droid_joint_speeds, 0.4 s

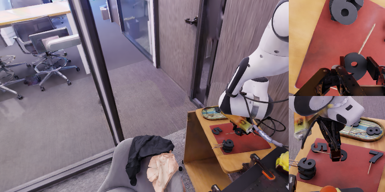R joints -15 31 -8 -144 28 176 39, 378 -209 65, 1 -2 -100, 100 1 1, 42. Camera 64 439 839, 71 -31 -64, -47 -88 -10

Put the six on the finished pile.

[0.20, -0.01, 0.20, -0.19, 0.17, 0.20, 0.20, 0.99]
